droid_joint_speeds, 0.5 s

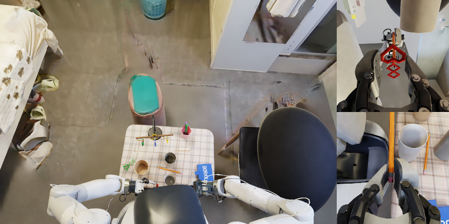R joints -15 -17 -42 -111 -60 -25 -19, 211 -121 162, -4 87 -49, 100 4 -1, 7. L joints 64 -44 4 -78 -105 16 -52, 204 70 128, 3 -99 -15, 100 3 0, 37. Camera 77 6 1433, 42 2 -91, 7 -100 2

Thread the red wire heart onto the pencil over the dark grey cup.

[0.01, -0.02, -0.01, 0.00, 0.01, 0.01, 0.01, 1.00, 0.00, -0.04, 0.00, 0.05, 0.01, 0.00, -0.05, 1.00]
